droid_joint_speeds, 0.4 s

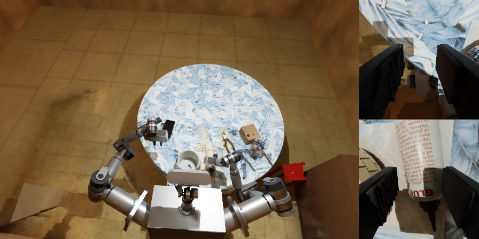R joints 137 -100 -90 -116 -2 123 35, 291 -166 78, 27 11 -96, -11 -98 -15, 48. L joints 8 78 -54 -95 -60 125 -79, 377 202 168, -1 -1 -100, -4 -100 1, 35. Camera -123 20 1351, 51 3 -86, 6 -100 -1

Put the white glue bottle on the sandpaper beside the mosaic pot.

[0.31, 0.22, 0.14, 0.38, 0.36, 0.08, -0.35, 0.00, 0.00, 0.00, 0.00, 0.00, 0.00, 0.00, 0.00, 0.52]
